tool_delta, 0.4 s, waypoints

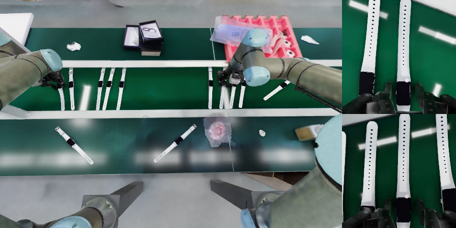R 312 698 421, 0 100 -1, -98 0 22, 43. L -612 697 402, 0 100 -1, -94 0 -34, 42. Camera 712, 1 95 32, 100 -1 0

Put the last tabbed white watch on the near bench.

R500500500500500500492 L500500500500500499492
